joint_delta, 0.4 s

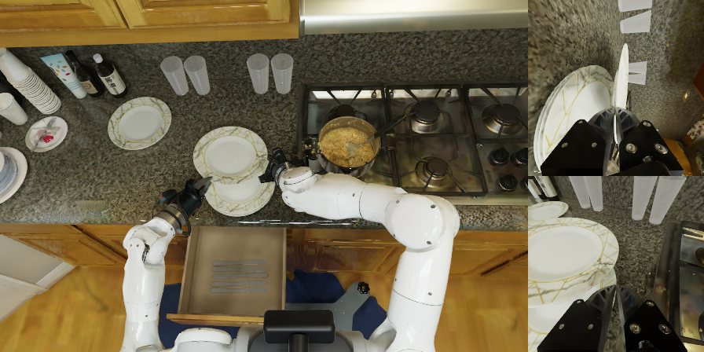R joints 32 -78 -42 -94 149 6 -32, 585 57 100, 66 27 -70, 38 -92 0, 0. L joints 98 -46 -108 -111 -147 24 42, 537 263 106, 83 -44 -35, 31 -16 94, 3. Camera 0 6 1144, 46 7 -88, 0 -100 -8

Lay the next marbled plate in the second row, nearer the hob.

L368512593613519511488497
